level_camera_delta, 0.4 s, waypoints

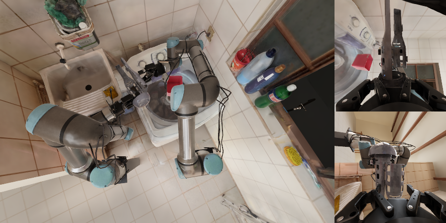R -128 815 405, -79 -29 -55, 21 -96 19, 83. L -120 837 305, 82 1 57, 0 -100 0, 65. Camera 993, 5 97 25, 100 -5 0

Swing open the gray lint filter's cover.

R530483521546494476492 L501500500500501499459
